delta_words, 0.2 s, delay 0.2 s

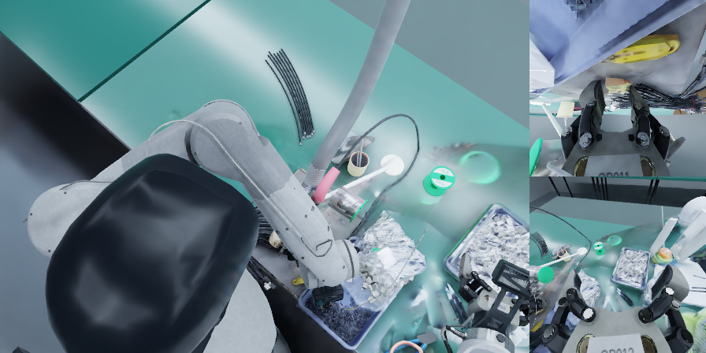R 424 832 204, 45 29 85, 88 1 -47, 126. L 93 1077 318, -10 91 39, -97 0 -26, 42. Camera 1094, 0 91 42, 100 0 0

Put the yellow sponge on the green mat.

L right 0 tipaway 0 close 9
